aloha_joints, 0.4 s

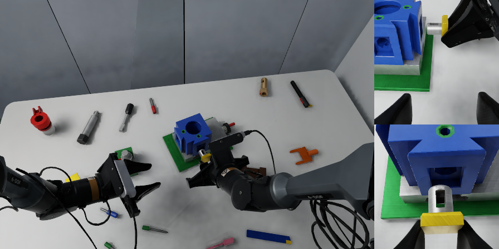R joints 55 112 -41 63 -29 -30, 303 -47 65, 67 22 -71, 27 -96 -4, 25. L joints -3 112 -27 71 -63 -9, 269 104 103, 29 -86 -42, -95 -32 2, 52. Camera 10 48 710, 55 -8 -83, -14 -99 0
[-0.047, 1.958, -0.471, 1.245, -1.105, -0.163, 0.52, 0.955, 1.952, -0.710, 1.106, -0.511, -0.522, 0.26]

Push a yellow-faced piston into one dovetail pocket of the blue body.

[-0.047, 1.958, -0.471, 1.245, -1.105, -0.163, 0.52, 0.941, 1.992, -0.746, 1.136, -0.530, -0.563, 0.00]
